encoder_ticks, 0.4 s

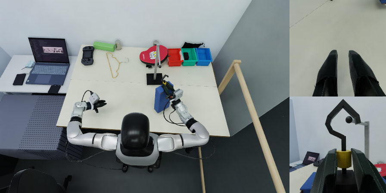R joints -24 -82 41 -20 82 -38 6, 335 -144 308, 75 54 37, 60 -80 -4, 19. L joints -18 85 -31 15 -61 -1 -61, 297 240 128, 49 -71 -51, -82 -58 2, 14. Camera -186 -34 1072, 49 1 -87, 3 -100 1
1771,1115,2516,1817,2976,1621,2115,19,1844,3020,1692,2221,1353,2035,1351,14

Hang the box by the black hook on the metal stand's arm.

1613,1306,2541,1705,2681,1870,1559,4,1844,3020,1692,2221,1353,2035,1351,14
